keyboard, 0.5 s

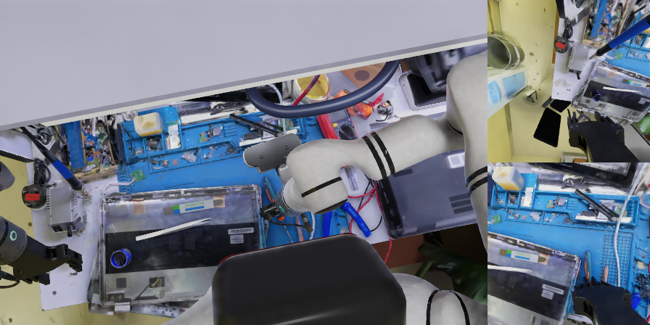R 72 834 34, -8 99 -7, 92 10 37, 13. L -314 694 -76, 13 92 -36, 93 1 37, 53. Camera 850, 0 99 16, 100 0 0

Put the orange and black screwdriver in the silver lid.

R> d3 r34 s5 x13
